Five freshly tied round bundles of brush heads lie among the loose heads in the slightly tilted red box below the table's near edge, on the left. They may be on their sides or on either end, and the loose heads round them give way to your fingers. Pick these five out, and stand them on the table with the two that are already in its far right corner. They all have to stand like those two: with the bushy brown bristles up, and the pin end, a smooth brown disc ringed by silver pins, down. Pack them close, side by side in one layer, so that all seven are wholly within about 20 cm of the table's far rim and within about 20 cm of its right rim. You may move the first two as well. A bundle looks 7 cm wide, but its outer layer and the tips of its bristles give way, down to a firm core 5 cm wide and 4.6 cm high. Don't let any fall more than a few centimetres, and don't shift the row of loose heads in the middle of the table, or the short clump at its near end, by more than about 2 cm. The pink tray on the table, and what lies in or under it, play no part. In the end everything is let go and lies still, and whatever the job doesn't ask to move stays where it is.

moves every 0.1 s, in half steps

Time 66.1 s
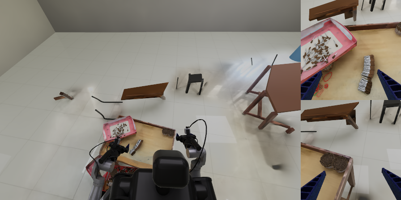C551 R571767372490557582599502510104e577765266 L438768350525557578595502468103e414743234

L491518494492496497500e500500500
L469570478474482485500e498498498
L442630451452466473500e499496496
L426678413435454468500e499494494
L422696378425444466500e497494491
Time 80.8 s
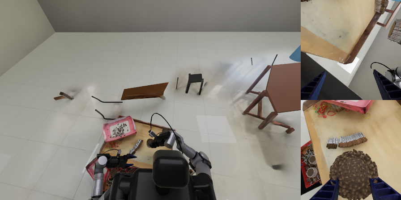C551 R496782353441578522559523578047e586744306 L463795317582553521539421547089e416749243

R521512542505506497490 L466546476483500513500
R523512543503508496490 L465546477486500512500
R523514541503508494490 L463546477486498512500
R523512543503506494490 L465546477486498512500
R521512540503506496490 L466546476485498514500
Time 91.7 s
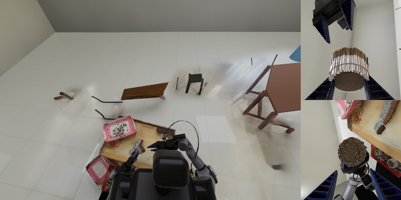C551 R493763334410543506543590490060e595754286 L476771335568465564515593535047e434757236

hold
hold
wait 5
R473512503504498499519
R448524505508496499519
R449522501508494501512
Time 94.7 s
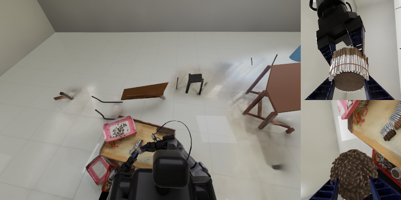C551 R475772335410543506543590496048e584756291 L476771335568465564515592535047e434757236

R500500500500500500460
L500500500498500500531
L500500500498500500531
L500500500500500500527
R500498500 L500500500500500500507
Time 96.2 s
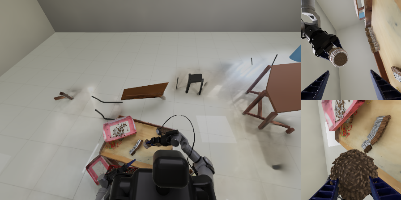C551 R489774348420558513559581503048e592748299 L465790318585499553485595527077e419747234

R527518531512502480490 L480546466494514531500
R528516534512504480490 L480546466494514531500
R529518532511504482490 L478546465495512530500
R527516531511502482490 L478546464497512530500
R527518531512502480490 L480546464497514530500
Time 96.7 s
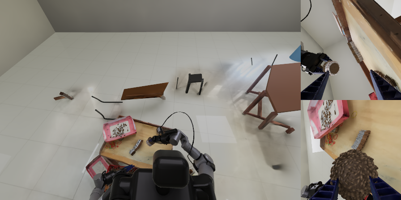C551 R496779356432570521572568509048e593744303 L459802309587525543462589526077e412740233

R527516533512502480490 L480546466497514530500
R527518531510502479490 L480546466497512530500
R529518532512504480490 L480546462497512530500
R529518532511504482490 L482546462499514528500
R527516531511502482490 L482546464501514529500
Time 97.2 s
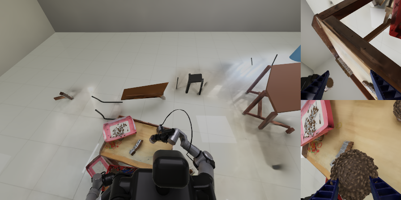C551 R503784363444577529582555512048e592741306 L454813301582546533444578529077e409735232

R528516534512502480490 L480546464501512529500
R529516532512502480490 L480544462501512529500
R529518532510504479490 L482544462501514529500
R529518532510504479490 L482544464501514529500
R525516531511502482490 L482544464501514529500
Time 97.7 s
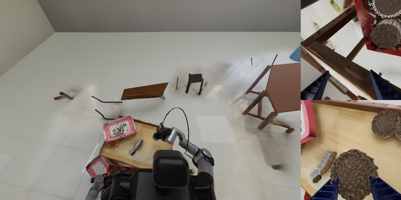C551 R510789371459583538591538515048e590738310 L449825293570567525429560537077e407731230

R525516531511502482490 L482544462503514529500
R527516531511502482490 L482544462503514527500
R527516531511502482490 L482544462503514527500
R527518531510504479490 L480544464505516529500
R525516531510504479490 L482542464505516529500
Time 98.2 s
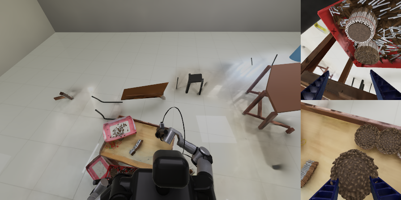C551 R517793379475585547597520515048e588736312 L443837284553583520422538549077e406728228

R513508519506500489490 L492524476503510517500
R513508517506500491490 L496520479503510515500
R517508519508502489490 L487524479505512519500
R515508519508502489490 L492522478505512517500
R508504512505500493490 L496514487504508511500e508504489
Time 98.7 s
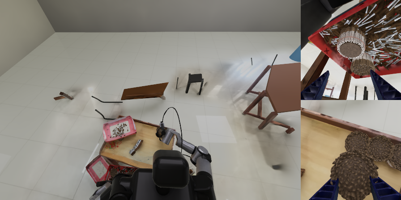C551 R522796383484584552598509515048e586736313 L440844278539590518422522559077e406727226

R508504512503500492490 L498512487503506509500
R508504514503502492490 L496512489503506509500
R508502512505502495490 L496510491503506509500
R506502509505500497490 L497508491503506507500
R506502509503500496490 L499506494503504505500
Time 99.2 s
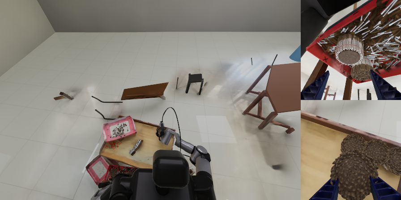C551 R524797386489583555599504514048e584736313 L438847276533592519424514564077e408727225

R507504507503502494490 L499508492503504505500
R504502509 L497508491501504506500
R503500507503500496490 L496508491501504506500
R505498507 L499504494
R501498504 L501502496
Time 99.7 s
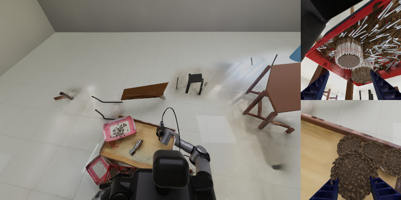C551 R525798387492582556599501514048e584736314 L438849275530593519426510566077e409728224

R499498504
R499498504
R499498504
R499498504
hold
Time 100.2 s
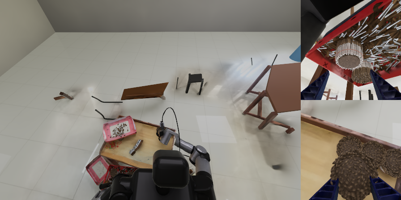C551 R525798387492582557599501514048e583736313 L438849274530593519426510566077e409728224

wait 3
R498528500500498498490 L508514503
R498554502501496496490 L513526504502502502500
R501552496 L513522508
R503542496 L511526508
R500538498 L508532510
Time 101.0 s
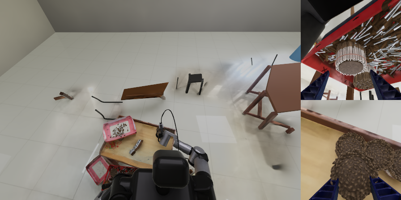C551 R524807388492582557599499516048e581738312 L440855275529594519426509566077e412733224

R503540494 L510532510
R505532497 L506526509
R502526498 L507522507
R502522498 L505518507
R503518496 L505512507
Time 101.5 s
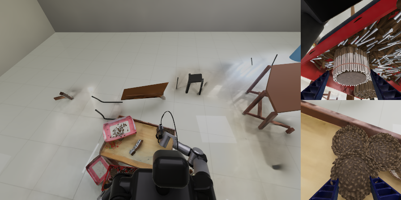C551 R524814388492582557599499516048e579741311 L442860276529594519426509567077e415738227

R503516496 L503510507
R500514498 L503510507
R500512498 L503510507
R503514496 L503508507
R503512496 L503508505
